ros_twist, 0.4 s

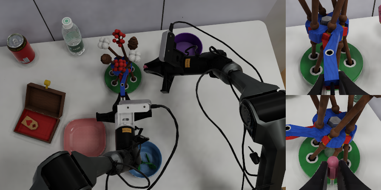R 441 -69 119, 28 82 -51, 96 -28 7, 11. L 367 20 87, 93 -2 -36, -3 -100 -2, 14. Camera 17 -1 1018, 35 -4 -94, -12 -99 0

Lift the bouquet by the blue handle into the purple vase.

right_twist: {linear: {x: -0.063, y: 0.064, z: 0.044}, angular: {x: 0.39, y: 0.06, z: 0.34}}
right_gripper: {position: 0.003}
left_twist: {linear: {x: 0.000, y: 0.001, z: 0.001}, angular: {x: 0.00, y: -0.01, z: 0.01}}
left_gripper: {position: 0.000}
